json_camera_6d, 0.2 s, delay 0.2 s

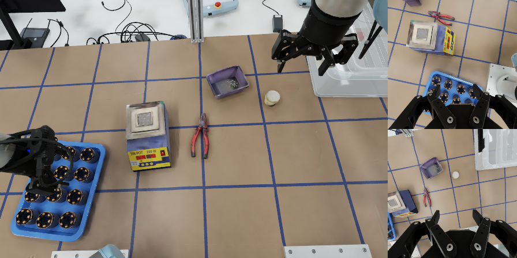R 248 -136 516, 7 41 91, 99 11 -12, 87. L -352 111 606, 24 36 90, 24 88 -42, 87. Camera 793, -6 -41 -91
{"right": {"position": [0.248, -0.136, 0.516], "rotation": [0.151, -0.905, 0.397, 0.986, 0.111, -0.123], "gripper": 0.087}, "left": {"position": [-0.352, 0.111, 0.606], "rotation": [0.941, -0.315, -0.123, 0.239, 0.877, -0.416], "gripper": 0.087}}

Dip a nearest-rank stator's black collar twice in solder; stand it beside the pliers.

{"right": {"position": [0.248, -0.136, 0.516], "rotation": [0.151, -0.905, 0.397, 0.986, 0.111, -0.123], "gripper": 0.087}, "left": {"position": [-0.366, 0.131, 0.619], "rotation": [0.966, -0.186, -0.176, 0.094, 0.897, -0.432], "gripper": 0.087}}
